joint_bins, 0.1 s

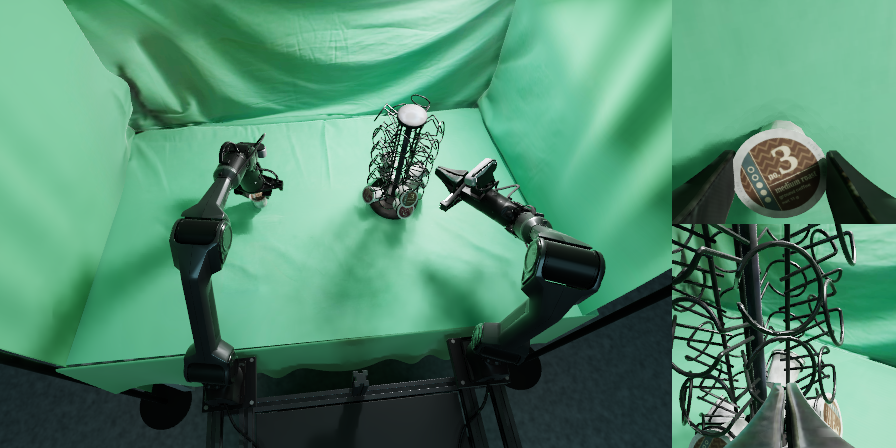R joints -21 94 -39 -70 -65 37, 392 -243 206, 77 62 -15, 62 -78 -1, 0. L joints -9 124 -100 3 59 -2, 473 225 50, 17 -2 -98, -14 -99 0, 49. Camera -163 46 991, 48 -3 -87, -8 -100 -1

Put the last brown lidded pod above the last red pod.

128 128 128 128 128 128 0 127 125 124 129 135 127 111
